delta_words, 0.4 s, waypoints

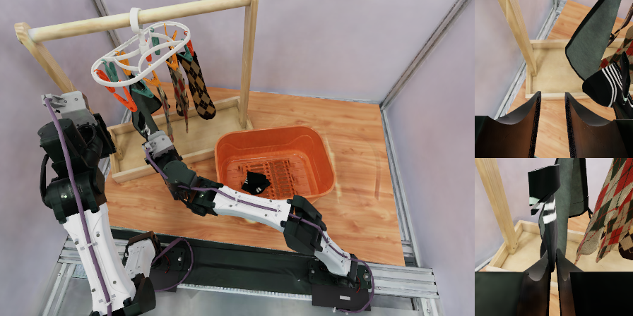R -224 655 412, -53 -6 85, 85 -6 53, 4. L -337 568 379, -25 37 89, 96 -1 27, 28. Camera 944, 2 87 49, 100 -2 0

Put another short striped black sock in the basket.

R right 22 up 30 near 36 tipaway 1 tipleft 4 close 4 L left 1 down 1 away 1 tipaway 0 close 1
